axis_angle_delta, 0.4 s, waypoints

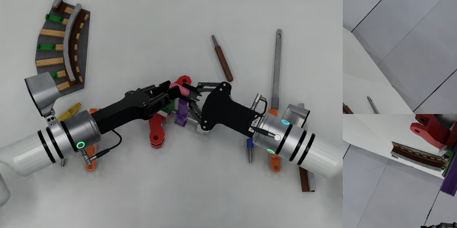R 388 -14 162, 50 86 -9, -79 42 -44, 14. L 385 18 176, 48 -87 -9, -60 -40 70, 28. Camera 110 14 790, 35 0 -93, 0 -100 0

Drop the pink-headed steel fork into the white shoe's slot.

right position: 0.0 0.0 0.0; rotation: 0.06 0.85 -0.53 0.1; gripper: 0.0
left position: 0.5 -1.0 -0.1; rotation: -0.94 0.34 0.04 0.2; gripper: 2.3
